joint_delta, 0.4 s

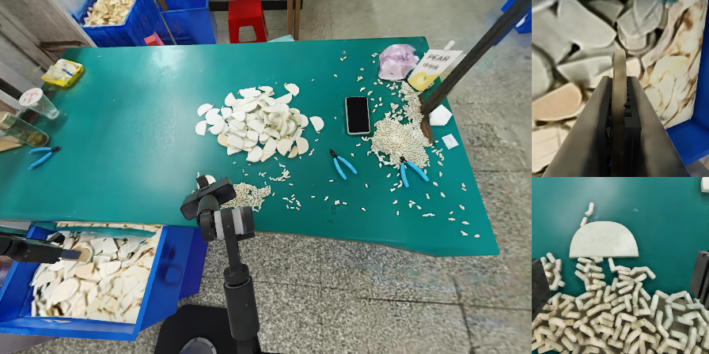R joints -57 82 77 -84 27 75 -18, 716 -188 60, 58 34 -74, 52 -86 1, 79. L joints -116 -80 130 -109 -42 108 -47, 478 225 24, -4 -32 -95, -14 -94 32, 5. Camera 489 -444 686, 39 11 -91, 8 -99 -8

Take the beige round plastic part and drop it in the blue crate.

R516518496551490469488501 L517509521500530500499536
